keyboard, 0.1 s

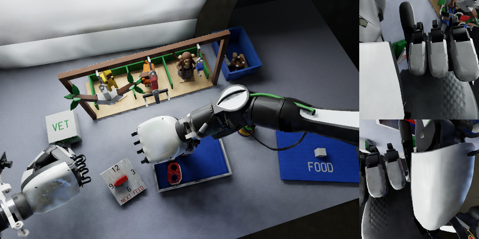R -27 618 161, 1 99 -14, 99 1 15, 35, tips 22 104 81, 26 46 88, 23 74 8, 41 72 -2, 58 70 -13. L -276 562 137, -17 87 47, 95 2 31, 29, tips 35 -100 70, 36 -49 77, 15 -76 6, 30 -74 -6, 46 -72 -18. Camera 636, 0 93 37, 100 0 0

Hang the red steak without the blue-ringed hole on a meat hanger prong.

R> z6 L> z5
